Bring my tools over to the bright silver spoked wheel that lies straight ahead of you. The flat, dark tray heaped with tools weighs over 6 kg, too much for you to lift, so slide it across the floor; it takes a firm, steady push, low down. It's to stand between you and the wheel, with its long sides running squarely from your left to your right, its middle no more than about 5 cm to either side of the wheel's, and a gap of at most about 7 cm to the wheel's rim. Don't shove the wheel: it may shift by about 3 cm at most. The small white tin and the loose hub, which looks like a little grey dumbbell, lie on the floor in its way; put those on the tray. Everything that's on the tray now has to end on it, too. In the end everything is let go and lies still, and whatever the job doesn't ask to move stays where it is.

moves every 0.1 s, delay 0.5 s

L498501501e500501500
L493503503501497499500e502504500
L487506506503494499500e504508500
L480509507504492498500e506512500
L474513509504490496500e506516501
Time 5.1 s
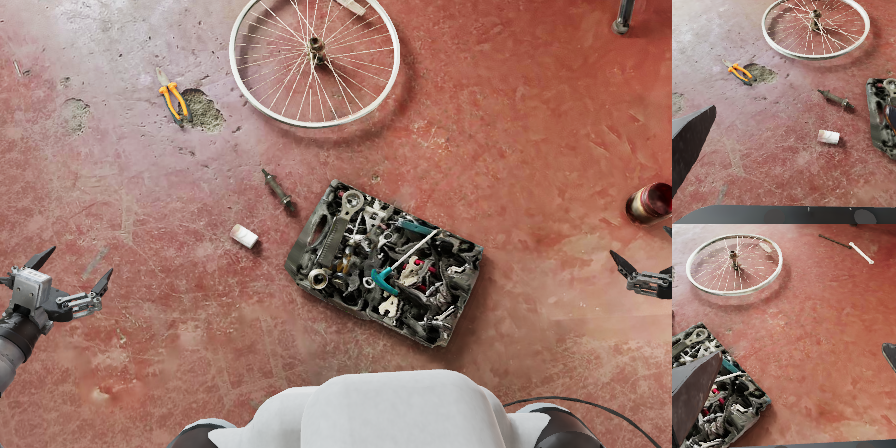C575 R628729308468557575592499539101e627700166 L400727298525557579594504467101e412701156

L468518510505487495500e508519502
L464524510506485495500e511523502
L462531510506483494500e512526504
L462538510505481493500e513529506
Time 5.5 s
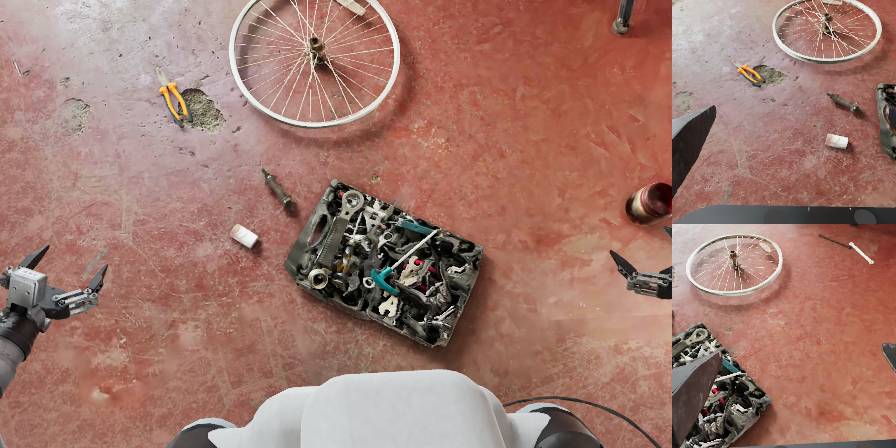C575 R628729308468557575592499539101e627700166 L396728300521554581596505472101e413704156

L463545509504480492500e513531509
L467552509504480491500e514533512
L473561508503479491500e515534514
L481569508501479490500e516535517
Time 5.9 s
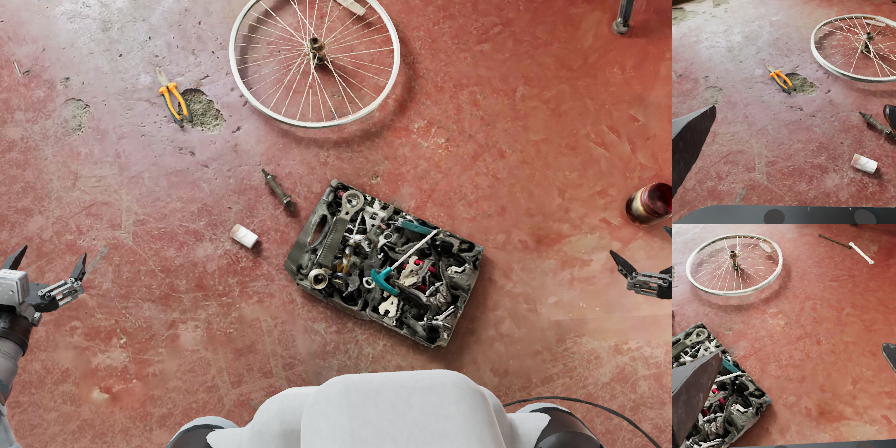C575 R628729308468557575592499539101e627700166 L384735304509548587599502489101e416710157

L491575510499480489500e516536521
L502579512498481488500e517536525
L515582514497482488500e518535527
L527583516495483488500e518534530
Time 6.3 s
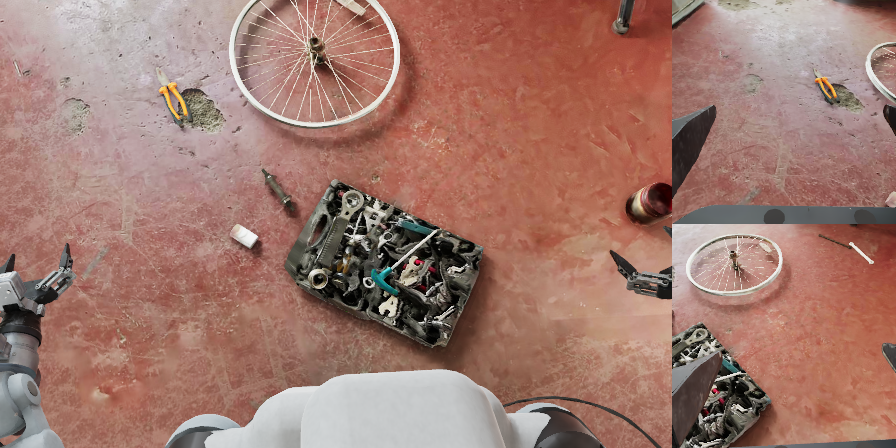C575 R628729308468557575592499539101e627700166 L365755308483542589597490523101e422725161

L540581518493485488500e518532533
L552576520492487489500e518530535
L562569522492490490500e518528537
L569561522491492491500e518525538
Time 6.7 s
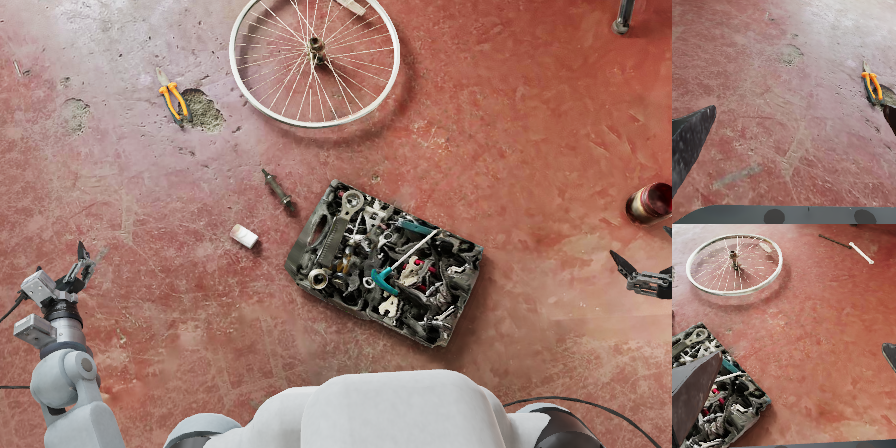C575 R628729308468557575592499539101e627700166 L361786311463547580583478551101e429739170

L573552521490493493500e518522540
L576542521490495494500e517519540
L577534519490496495500e516516540
L573524516490498497500e516513539
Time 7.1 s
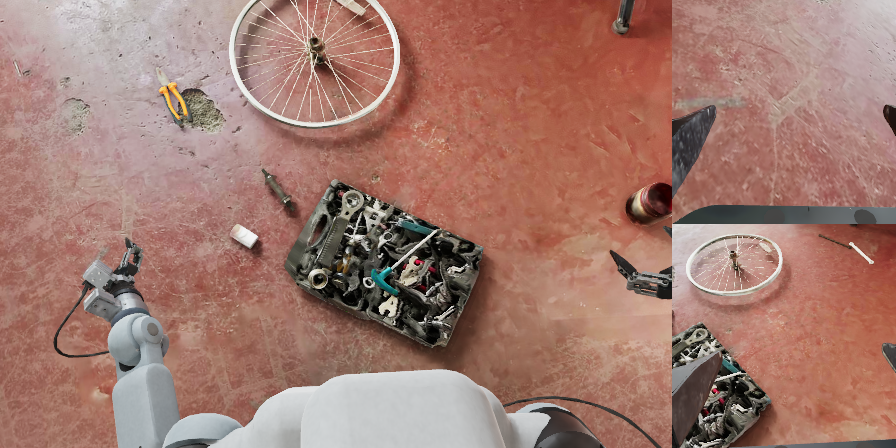C575 R628729308468557575592499539101e627700166 L377819317455561565565473571101e436752183

L570516515491499498500e515511537
L563509512492499500500e514508536
L557504510492500501500e513506533
L549501507493501501500e511504529
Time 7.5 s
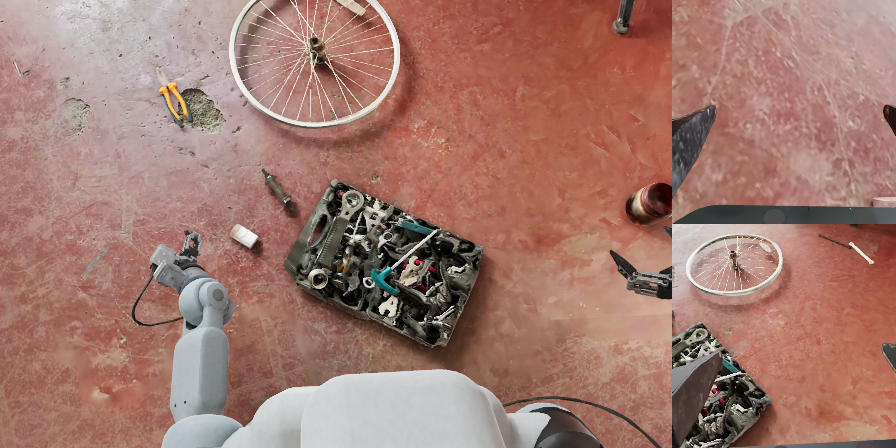C575 R628729308468557575592499539101e627700166 L405839324454574549554479581101e443760199

L541498506495501502500e509502525
L533497504495501502500e508501522
L527496503496501501500e507501518
L518496503498501501500e505500512
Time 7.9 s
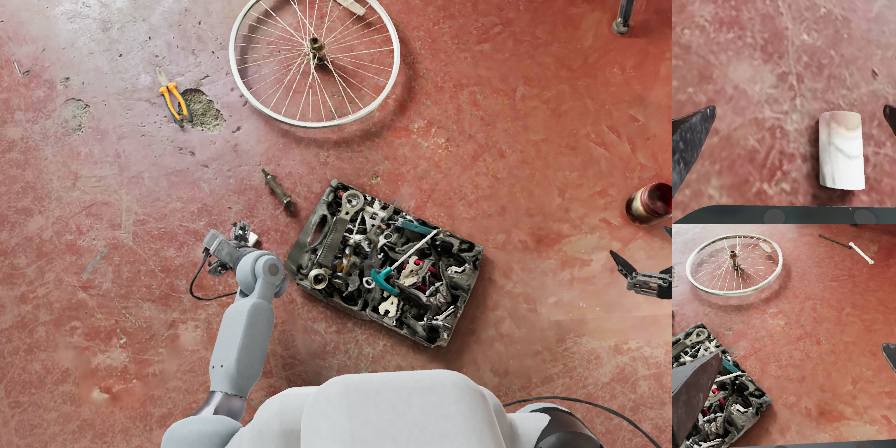C575 R628729308468557575592499539101e627700166 L432845329454580537551490585101e449764214

L511498501e503500507
L505500500e502500504
L502500500
hold
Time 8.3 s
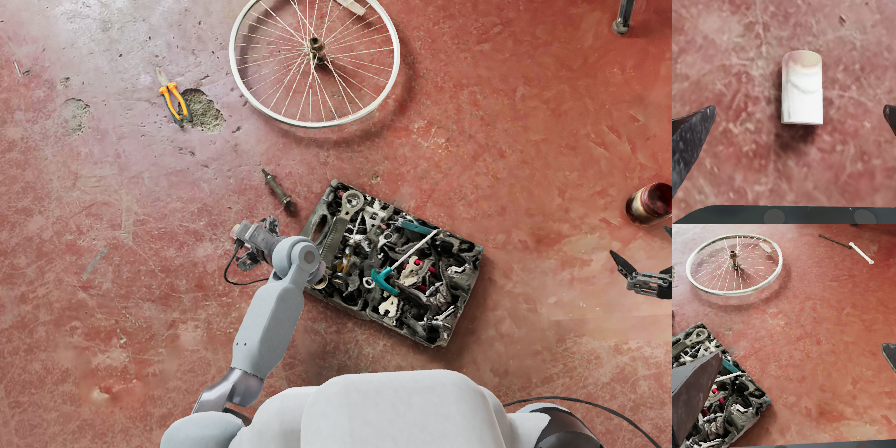C575 R628729308468557575592499539101e627700166 L447844331452582531552498585101e453765223

hold
hold
hold
hold
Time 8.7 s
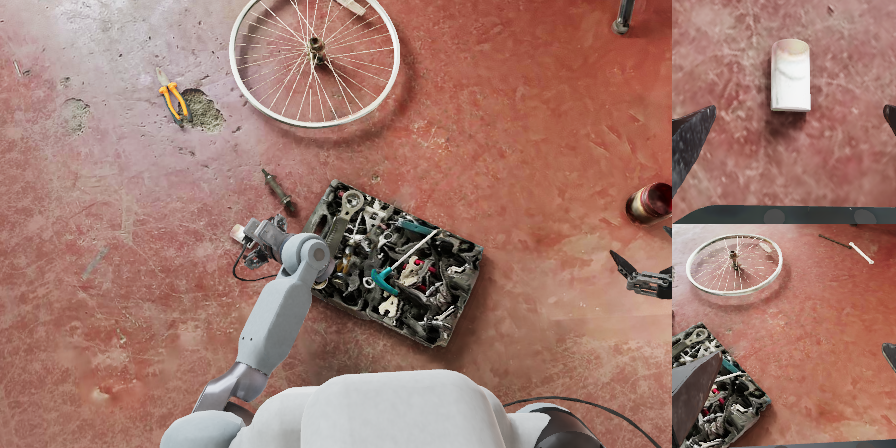C575 R628729308468557575592499539101e627700166 L451843331452582530553500585101e453766226

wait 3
L498505502500500501474
L495510503500500501474
L492513503499500500481
L491513503499500500495e486497510
L489512504e483497511
L489512504
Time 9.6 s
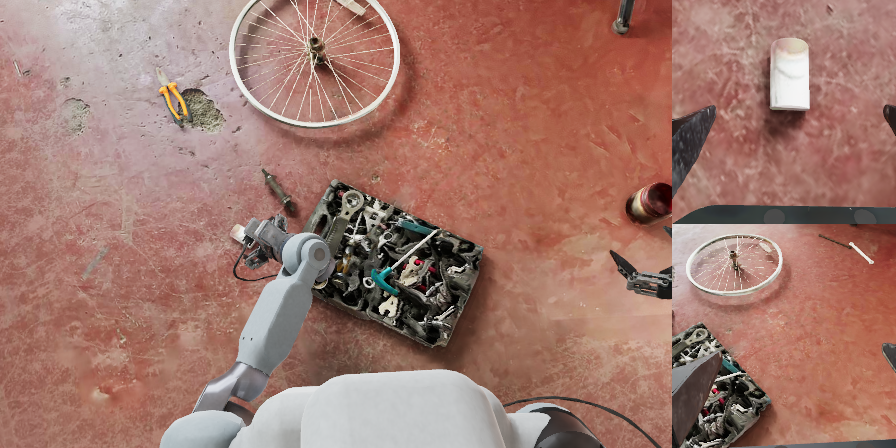C575 R628729308468557575592499539101e627700166 L451843331452582530553500585098e453765226

L491513503500501501500
L491512502
L490511503e489497509
L490511504e487496511
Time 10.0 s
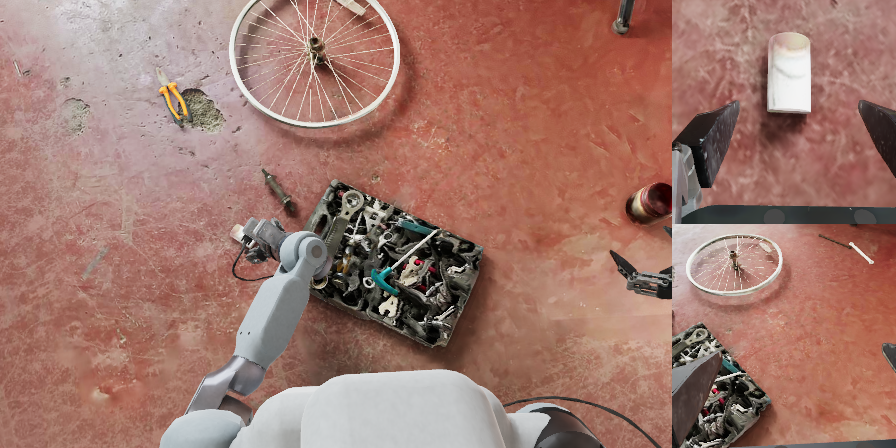C575 R628729308468557575592499539101e627700166 L449848333452583529552500585076e452765229

L488511505
L491512504
L490513503
L493509503e493497509
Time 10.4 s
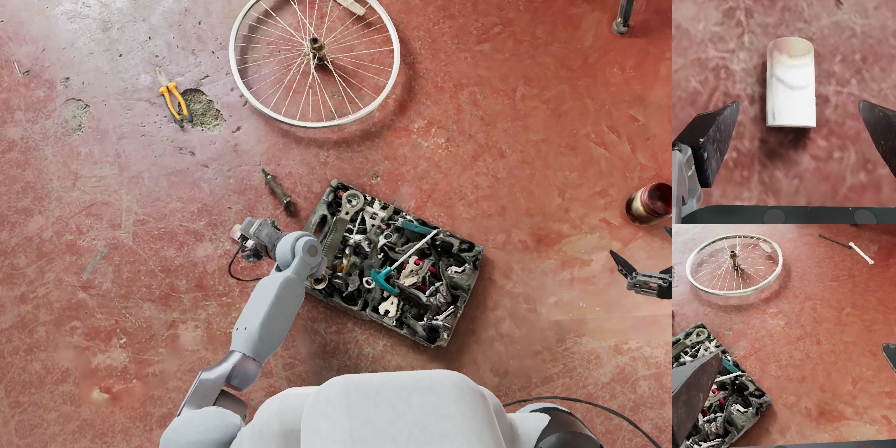C575 R628729308468557575592499539101e627700166 L446853334452582530553500585076e449764232

L496504501500500500460e492497506
L496500502500501501460
L497500500500500501460
L498500500500500501460
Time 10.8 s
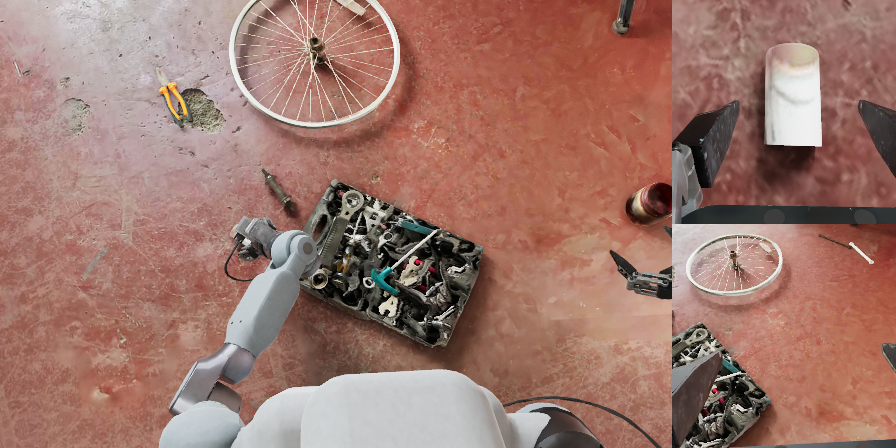C575 R628729308468557575592499539101e627700166 L443858336451582530553500585076e447763235

L499500500500500500463
L499500500500500500463
L499500500500500500463
L499490500
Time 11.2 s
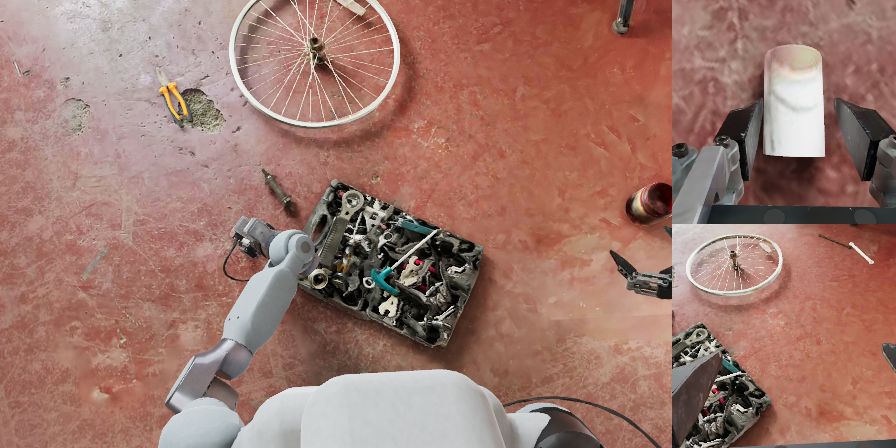C575 R628729308468557575592499539101e627700166 L442860336452582530553501585042e445763237

L499480500
L506468500
L514461498
L521458499
L520457499e495499498
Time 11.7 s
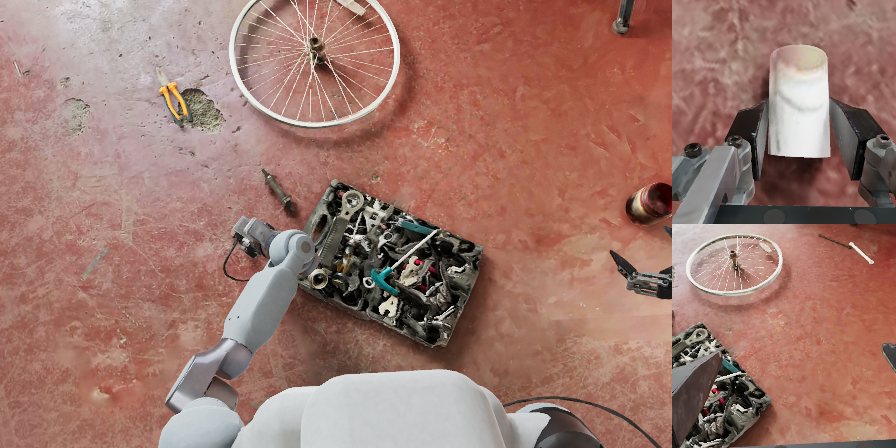C575 R628729308468557575592499539101e627700166 L442859336451582530553501585038e445763237

L515468499e495499500
L510478501
L503490500
L499496501
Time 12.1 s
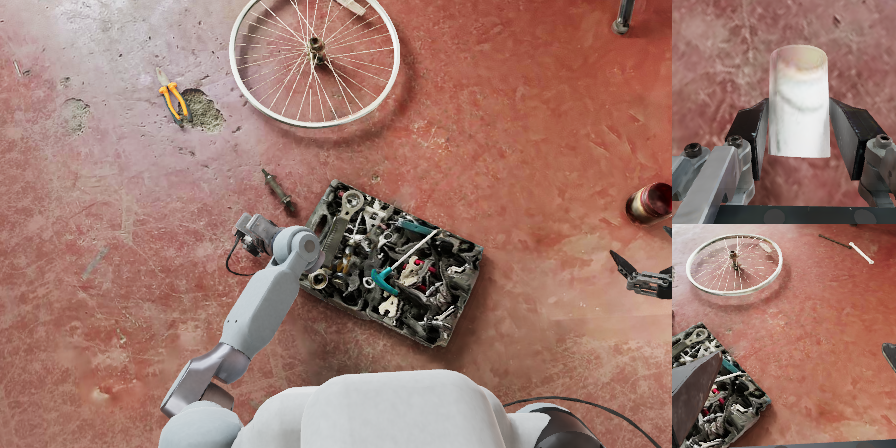C575 R628729308468557575592499539101e627700166 L445848335451582529553502585038e443763235

L497499500
L497499500
L497500500
L497500500
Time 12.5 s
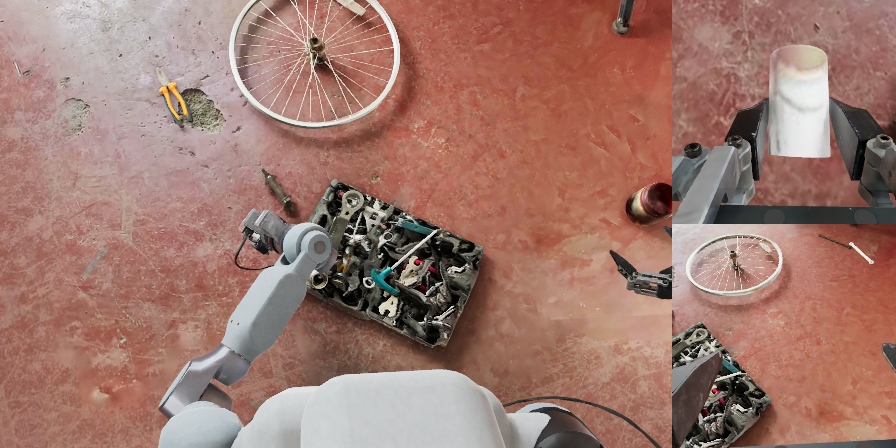C575 R628729308468557575592499539101e627700166 L452835334452582530553501585038e442763235

hold
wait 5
L505498506501503500490e499500501
L521493520504512501490e498499506
L546485536507523501490e497497512
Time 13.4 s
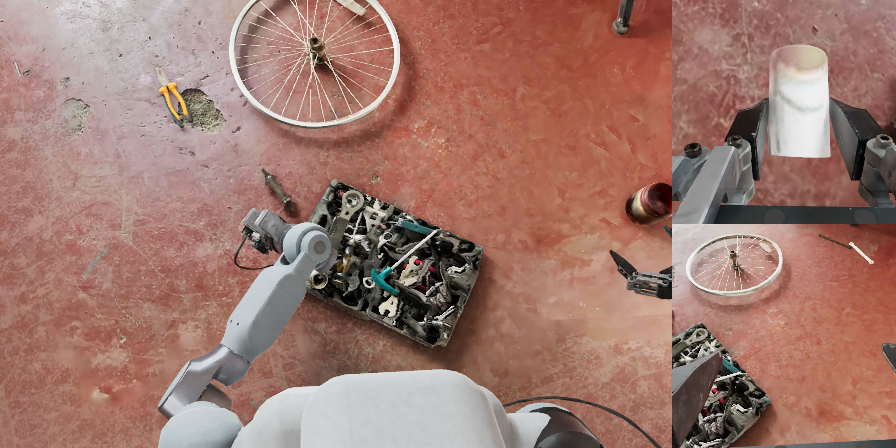C575 R628729308468557575592499539101e627700166 L452835334451582530553501585038e442762235

L573478545509533501490e497496518
L596473544510541501490e496494523
L616474530509547501490e495492526
L628479507508551502490e494490528
L630488479505553503490e493489528
L619499451501553504490e493488527
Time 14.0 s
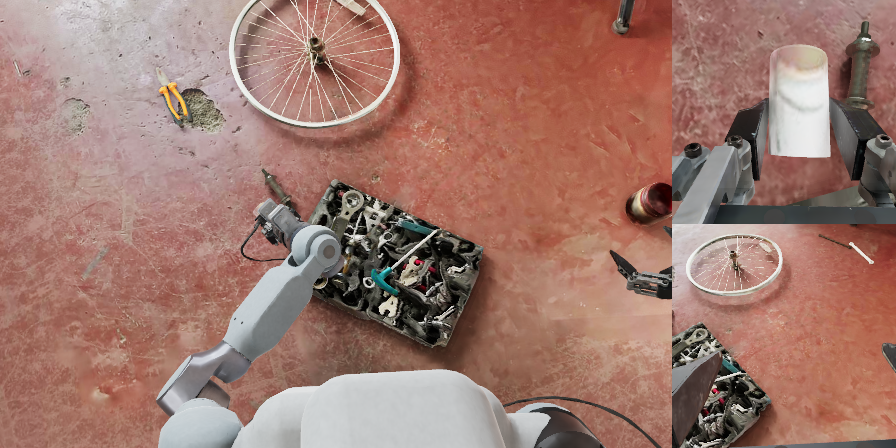C575 R628729308468557575592499539101e627700166 L464831345460579547572496569038e441762238

L599509430498550506490e493487526
L574519417496545508490e494487525
L550524415495540508490e495488522
L527524424494532508490e495489518
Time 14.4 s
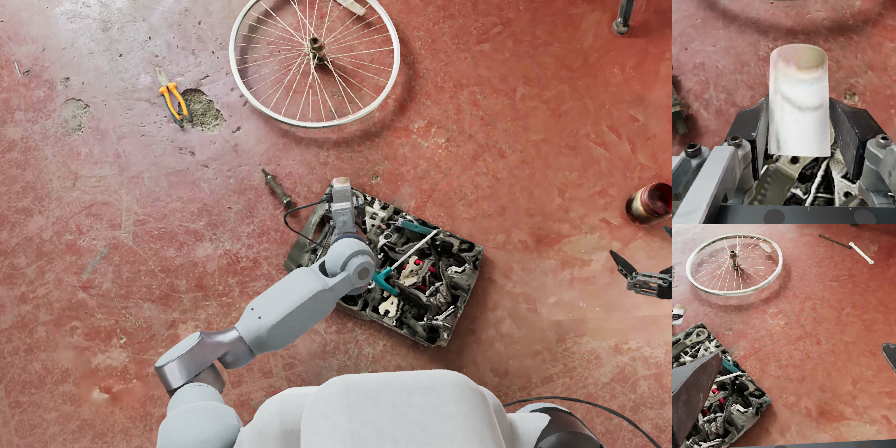C575 R628729308468557575592499539101e627700166 L513822354502571570600493505038e439758248

L510520441495523507490e496491514
L505510465497514504490e498494508
L501504487499505501490e499498503
hold
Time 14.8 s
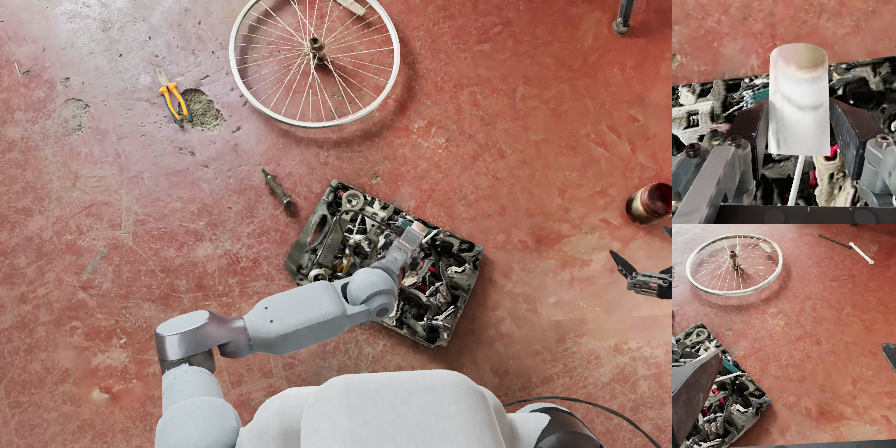C575 R628729308468557575592499539101e627700166 L552827324541576551579499438038e437754258

hold
hold
hold
hold
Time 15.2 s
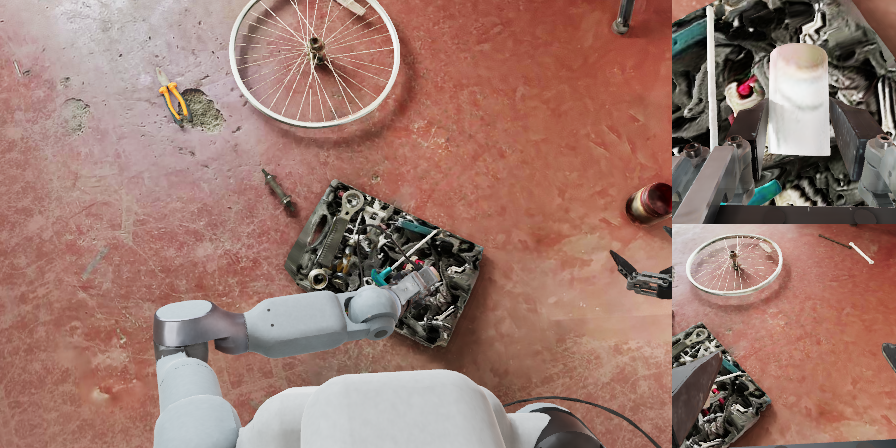C575 R628729308468557575592499539101e627700166 L557835304546582533558500418038e435751263

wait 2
L503504503
L506509505
L508511506
L508512505e513494518
L508512506e513492521
L504509507
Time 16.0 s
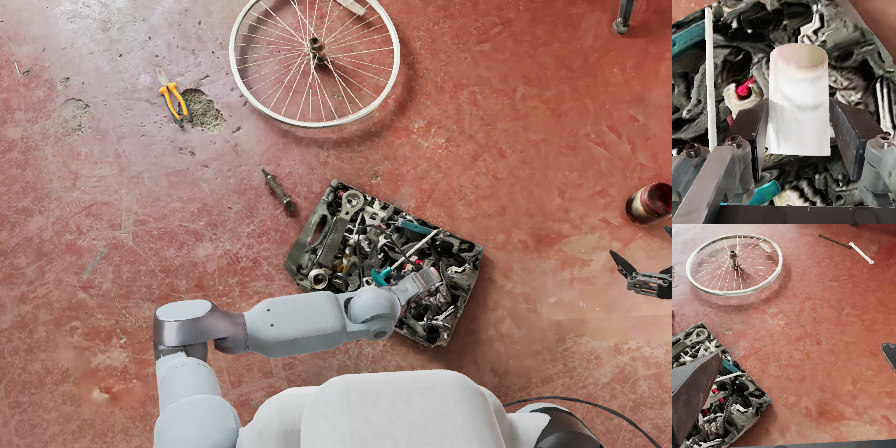C575 R628729308468557575592499539101e627700166 L557835304547582533557500418038e435750264

L504509505
L507510504
L508511505e514497510
L508512506e515496511
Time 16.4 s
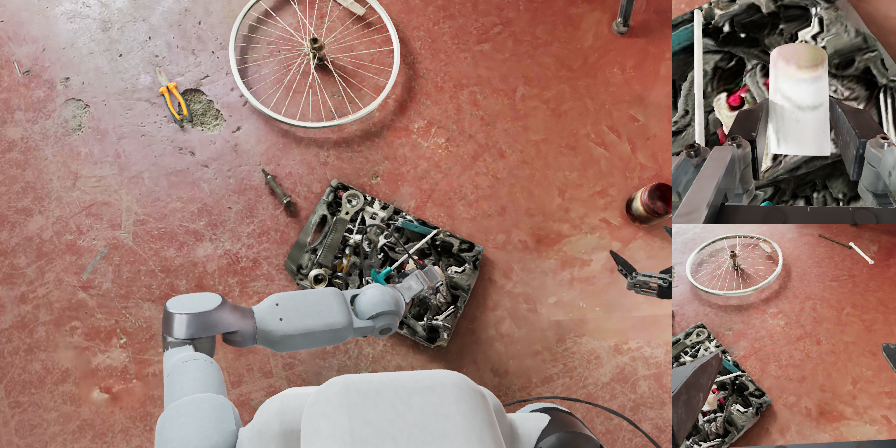C575 R628729308468557575592499539101e627700166 L561839305547582533558499418038e439750267

L506513507
L504509504
L501509502
L501509500
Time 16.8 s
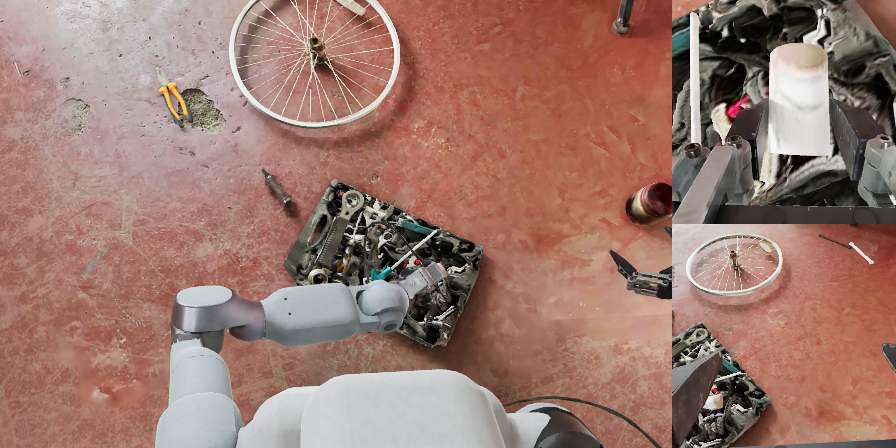C575 R628729308468557575592499539101e627700166 L563843307547582533557499418038e443749270

L501507499500500501521
L501503499500500501521
L502500499500500500518
L500501499500500500506
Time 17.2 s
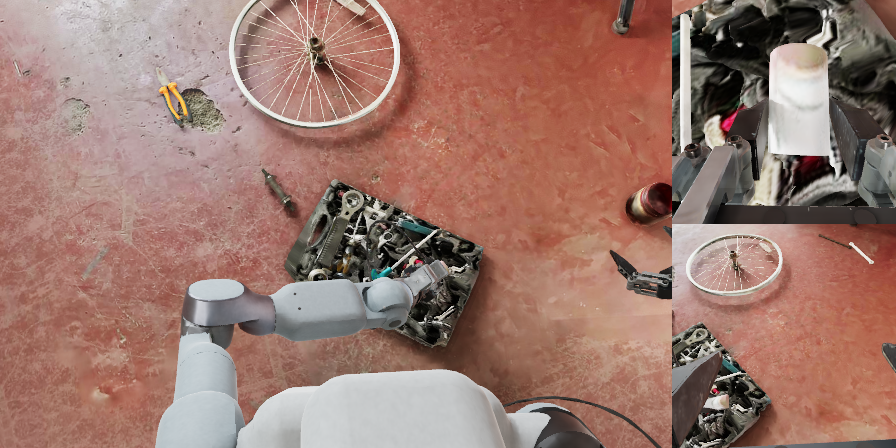C575 R628729308468557575592499539101e627700166 L565846310547582533557500418038e447748272

hold
hold
hold
L494491495
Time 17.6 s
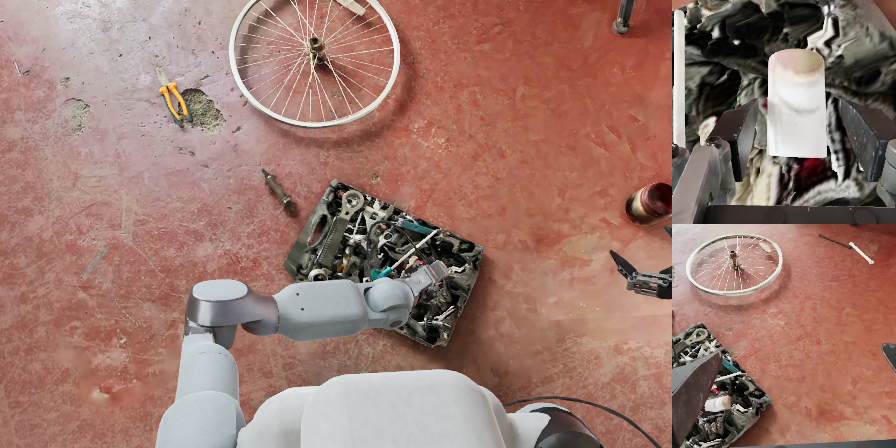C575 R628729308468557575592499539101e627700166 L566848310547582533557500418054e448749272

L488480491
L488467492e478488508
L493458494e481484513
L499470497
L501486497
L499497499
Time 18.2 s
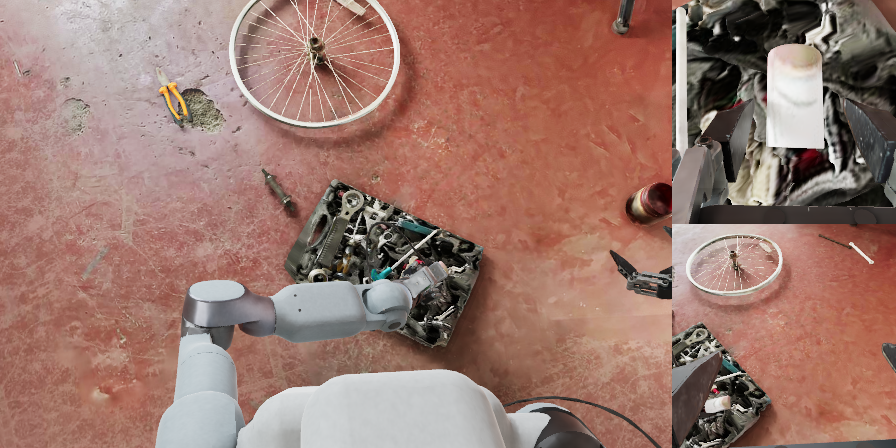C575 R628729308468557575592499539101e627700166 L564846308546582533557501418057e446748272

Le501496505
Le501496505
hold
hold
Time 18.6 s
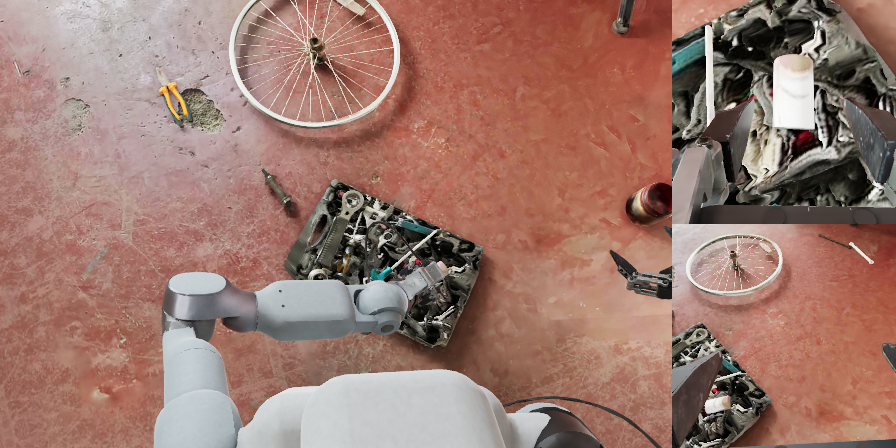C575 R628729308468557575592499539101e627700166 L561834306547582533557500418057e440744275

hold
L499499509501497499500e501501500
L492499533502488498500e500502498
L478499563504475496500e499504495
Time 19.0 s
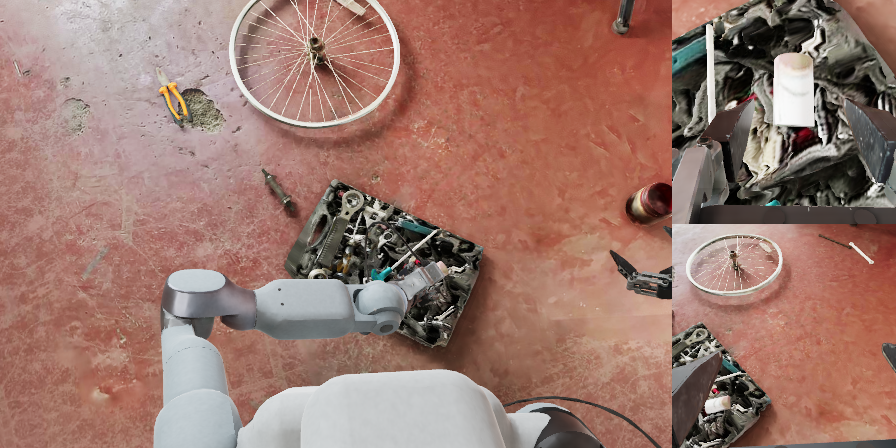C575 R628729308468557575592499539101e627700166 L560834306547582533557500418057e439743276

L457499587505464495500e498505492
L431504595505456496500e497506490
L403509594505450497500e496507489
L382515576503447498500e495507489
L370519552501446500500e496506489
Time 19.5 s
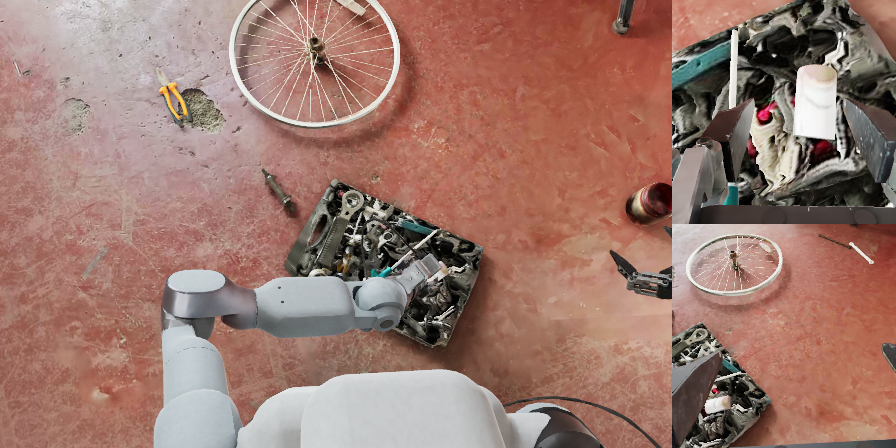C575 R628729308468557575592499539101e627700166 L558833316544580541568501426057e439744276

L373520525499450501500e497506489
L389520503498456501500e497505490
L414517491498466502500e498504493
L450511490498480501500e499503496
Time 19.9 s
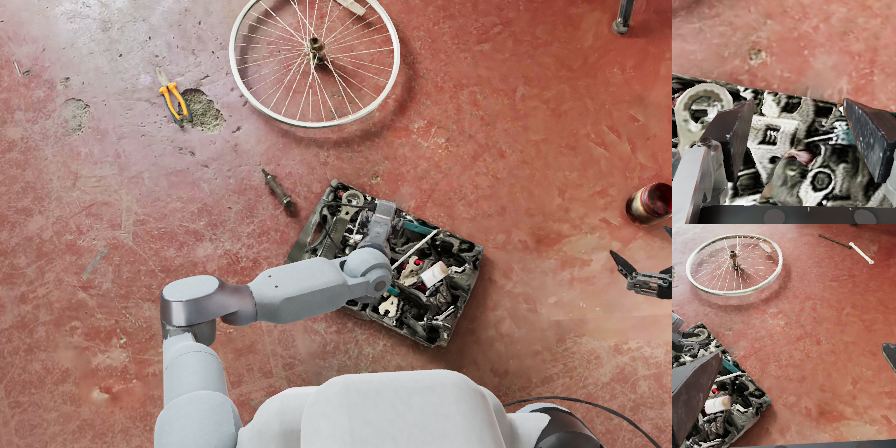C575 R628729308468557575592499539101e627700166 L527834352512574567599498484057e439746272

L480506495499492500500e499501498
L494502499
L498501500
hold
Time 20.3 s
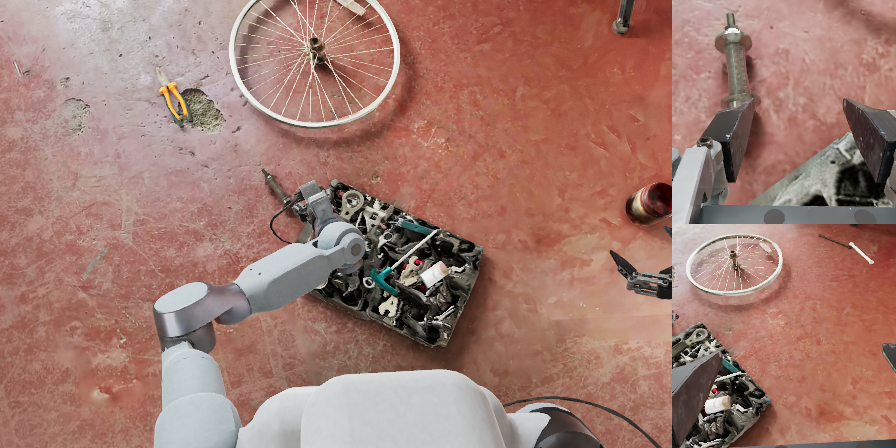C575 R628729308468557575592499539101e627700166 L479842360467574558586499551057e438748268

hold
hold
hold
L497504503
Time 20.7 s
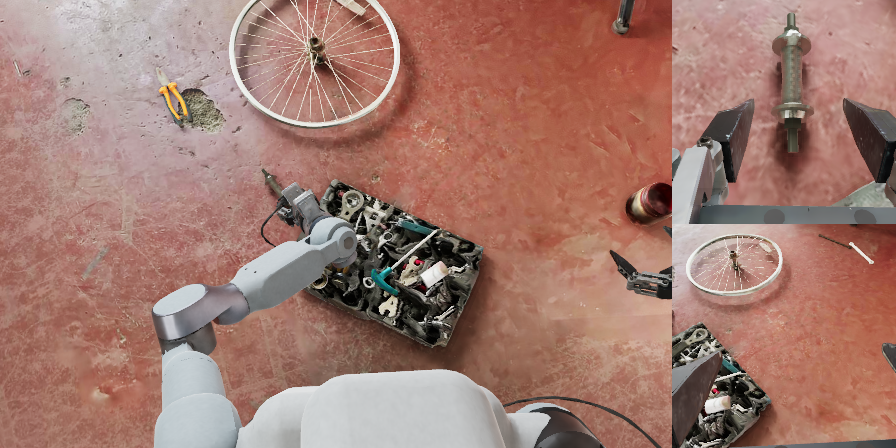C575 R628729308468557575592499539101e627700166 L471844358460574553579500561057e437749268

L494508506
L492510508
L493510508
L493510508
L492511508
L492510509
L492510508
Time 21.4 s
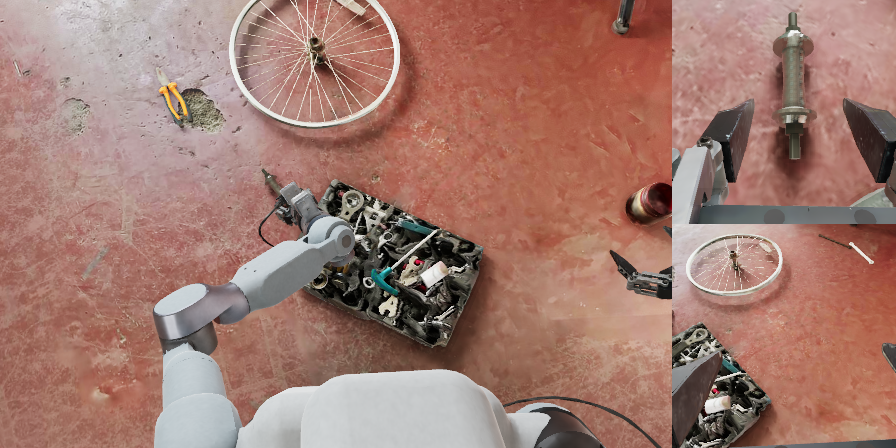C575 R628729308468557575592499539101e627700166 L469846360460574553579500561057e438749268

L494507506
L494507505
L495509507
L494510508
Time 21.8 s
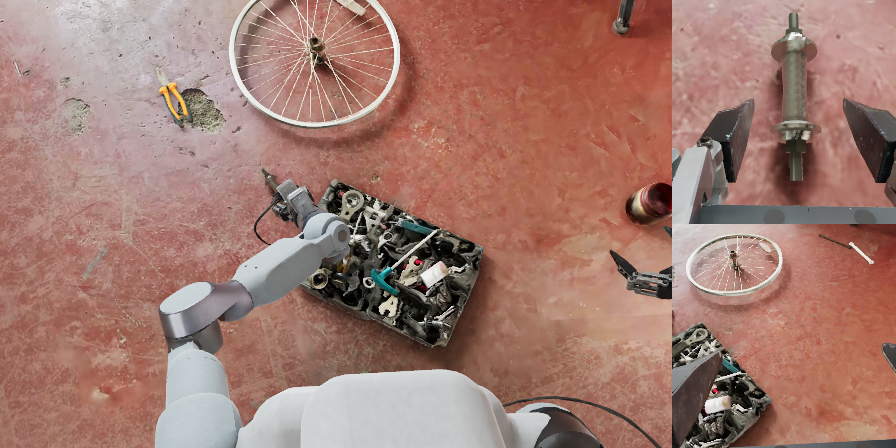C575 R628729308468557575592499539101e627700166 L467850363460574553579500561057e440749269

L492511508
L492511508
L493508506
L496503502499500501460
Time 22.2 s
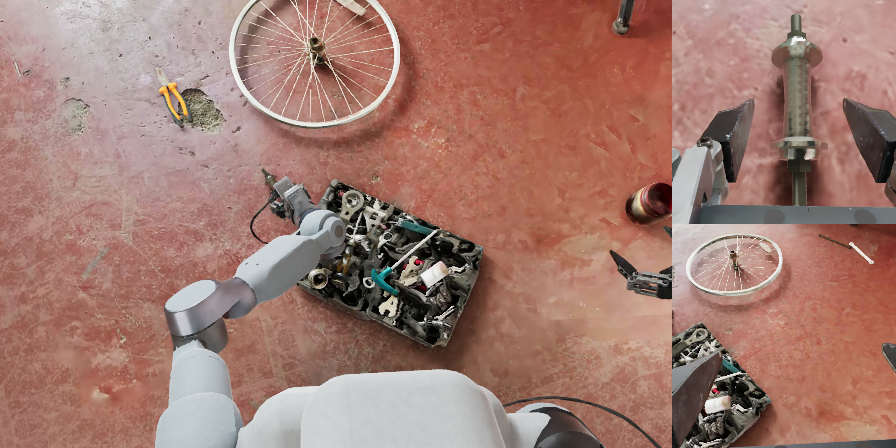C575 R628729308468557575592499539101e627700166 L465854366460574553579500561057e443749269

L499500501499500501460
L501499501500500500460
L500500500500500500472
L500500500500500500481
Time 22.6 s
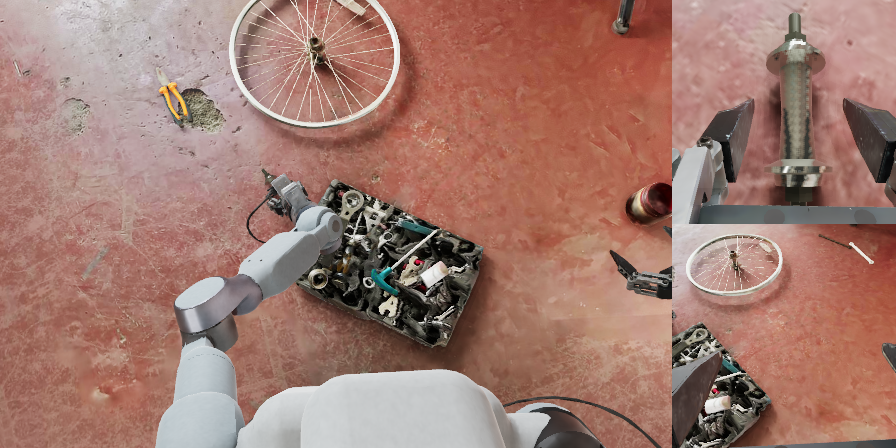C575 R628729308468557575592499539101e627700166 L462858369460574553579500561057e447750271

L500500500500500500481
L499500500500500500481
L499490500
L500480500
